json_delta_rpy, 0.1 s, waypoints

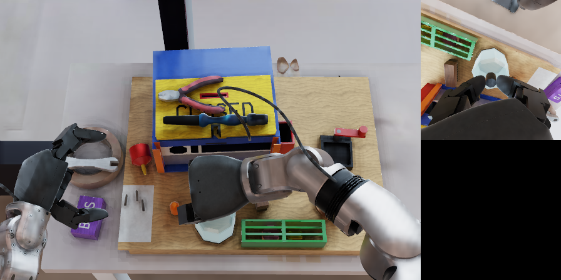R 283 19 101, 11 4 -99, -40 92 -1, 15, tips -11 66 125, -11 90 123, -47 34 57. L 313 181 148, 24 -88 -41, 92 7 38, 95, tips 36 23 118, 36 134 125, 51 33 44. Camera 3 2 892, 45 3 -89, 4 -100 -1

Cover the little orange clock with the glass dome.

{"right": {"position": {"x": 11.5, "y": -27.5, "z": 49.7}, "rotation": {"roll": 1.1, "pitch": 0.0, "yaw": -7.3}, "grip": 0.00}}
